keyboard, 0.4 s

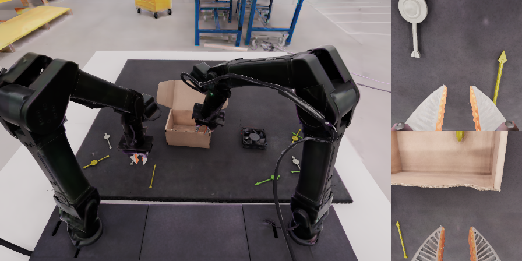R 25 502 524, -22 97 14, 97 24 -10, 22. L -189 578 453, -2 100 -5, 100 2 -5, 19. Camera 629, 0 69 72, 100 0 0

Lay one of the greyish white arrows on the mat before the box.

R> a7 r6 s38 i1 j10 L> a17 r3 w9 e1
